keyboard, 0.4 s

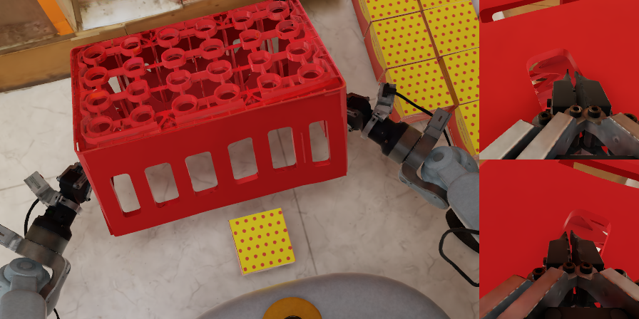R 137 1057 399, -79 9 61, 4 99 -10, 3. L -254 1059 293, 39 11 92, -1 -99 12, 4. Camera 1227, 0 97 23, 100 0 0

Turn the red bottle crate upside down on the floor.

R> d5 f42 s8 k7 l1 z8 L> a2 f42 s10 k7 l2 z7
